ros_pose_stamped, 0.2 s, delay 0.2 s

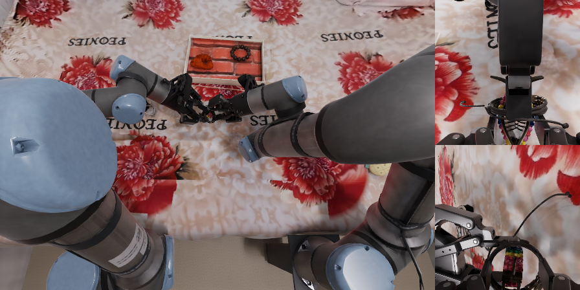R 480 23 63, 10 80 -59, -10 -59 -80, 53. L 483 42 55, -6 -72 -70, -99 11 -2, 43. Camera 72 5 737, 39 -1 -92, -1 -100 1
right_pose: {position: {x: 0.4796, y: 0.0227, z: 0.0627}, orientation: {x: -0.890, y: 0.065, z: -0.021, w: 0.450}}
right_gripper: {position: 0.0532}
left_pose: {position: {x: 0.4825, y: 0.0420, z: 0.0550}, orientation: {x: 0.611, y: -0.689, z: 0.269, w: 0.283}}
left_gripper: {position: 0.0433}

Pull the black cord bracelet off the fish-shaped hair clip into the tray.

right_pose: {position: {x: 0.4787, y: 0.0121, z: 0.0719}, orientation: {x: -0.890, y: 0.065, z: -0.021, w: 0.450}}
right_gripper: {position: 0.0133}
left_pose: {position: {x: 0.4906, y: 0.0433, z: 0.0491}, orientation: {x: 0.580, y: -0.712, z: 0.283, w: 0.278}}
left_gripper: {position: 0.0032}
